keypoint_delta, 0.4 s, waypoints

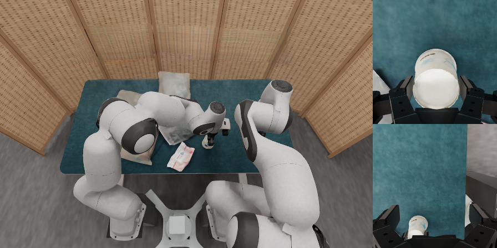R 328 844 425, 2 100 -2, -1 -2 -100, 85. L 145 1068 487, 0 100 0, 1 0 -100, 56. Camera 1141, 1 88 48, 100 -1 0

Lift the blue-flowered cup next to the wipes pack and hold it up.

L501513500500501496500501505
